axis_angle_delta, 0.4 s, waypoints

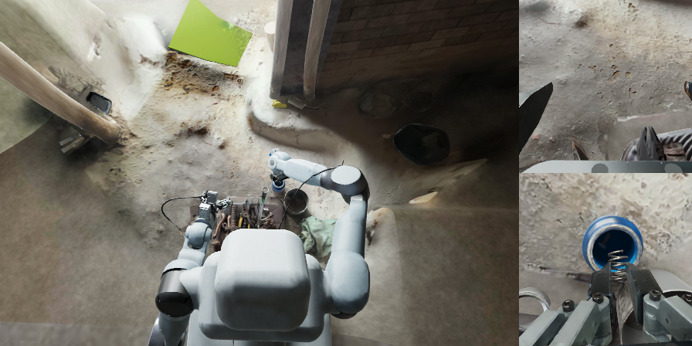R 513 -79 120, 7 -5 -100, 26 -96 7, 13. L 411 214 231, 79 -11 -60, -15 -99 -1, 101. Camera 27 7 1533, 35 1 -94, 4 -100 0

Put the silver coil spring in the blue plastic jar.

right position: 0.0 0.0 -0.8; rotation: 0.49 0.80 -0.34 0.2; gripper: 0.0
